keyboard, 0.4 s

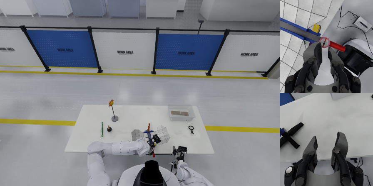R 342 1209 485, -5 27 96, 96 28 -3, 43. L 108 1119 436, 41 86 30, 54 4 -84, 13. Camera 1323, 0 71 70, 100 0 0

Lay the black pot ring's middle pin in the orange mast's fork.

R> d81 f20 w60 k10 e1 l5 L> a9 r17 s6
